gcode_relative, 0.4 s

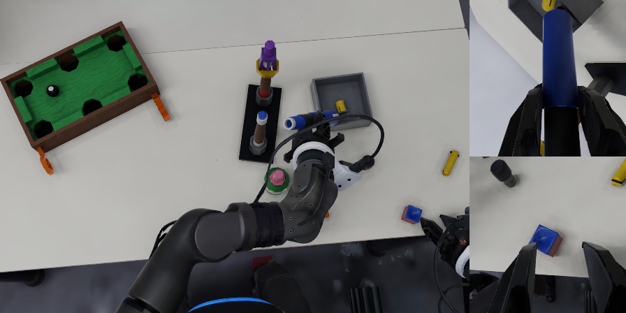R 172 -356 49, 72 25 -65, 5 -95 -30, 34. L 354 -164 101, 80 -20 -57, -31 68 -67, 28. Camera 75 -3 946, 26 -3 -96, -10 -100 0

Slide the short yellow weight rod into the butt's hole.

T1 G91 G1 X17.6 Y-19.1 Z-8.3 A-5.8 B2.9 C-14.6 S34.2
T2 G91 G1 X2.3 Y-3.6 Z2.9 A5.8 B-1.7 C-4.8 S0.0
